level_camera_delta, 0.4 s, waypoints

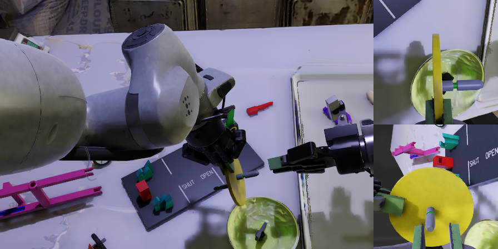R 124 677 425, -94 34 10, 35 91 23, 25. L 21 657 416, 34 94 -6, 94 -34 -3, 8. Camera 846, -7 78 63, 100 9 0

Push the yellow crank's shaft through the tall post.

R499498484499496499499 L499500501500500500492
